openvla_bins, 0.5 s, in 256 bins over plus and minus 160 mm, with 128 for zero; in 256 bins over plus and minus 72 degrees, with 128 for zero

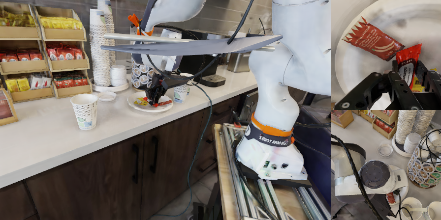R -57 -41 878, -25 77 59, -71 27 -65, 32. Camera 397, 9 -88 -47

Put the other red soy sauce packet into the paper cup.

126 100 120 126 130 131 89
